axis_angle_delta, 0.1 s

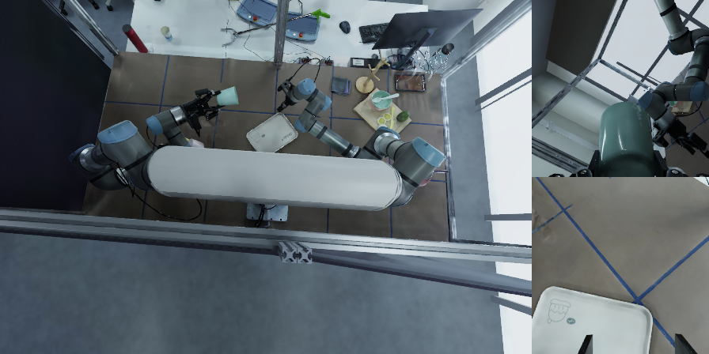R 562 -51 199, 11 34 -93, 78 -62 -13, 87. L 377 242 591, 52 -85 -10, -47 -19 -86, 60. Camera -145 16 1581, 18 1 -98, 6 -100 1

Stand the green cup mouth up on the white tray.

right position: -0.2 7.9 8.0; rotation: 0.88 -0.31 0.37 16.1; gripper: 8.8
left gripper: 1.9
